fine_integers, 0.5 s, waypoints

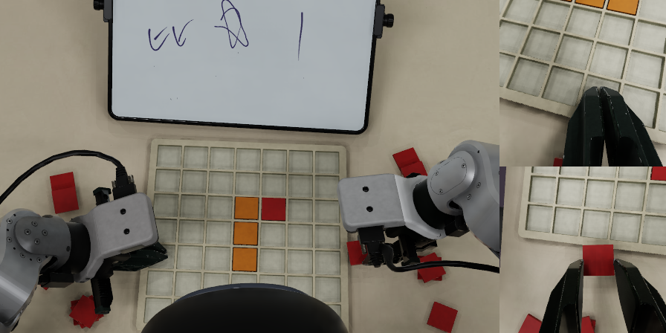R 251 -141 38, -10 48 -87, 99 7 -8, 24. L 259 78 14, 13 -70 -70, -98 -18 0, 2. Camera -4 7 864, 39 -3 -92, -4 -100 2
25103,-14114,3752,-18560,-19541,-3952,2422,25928,7824,1426,19308,-16138,8132,240

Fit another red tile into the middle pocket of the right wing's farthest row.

28969,-9893,3159,-20399,-18627,-3079,1260,25718,7919,1134,19425,-16043,7923,228
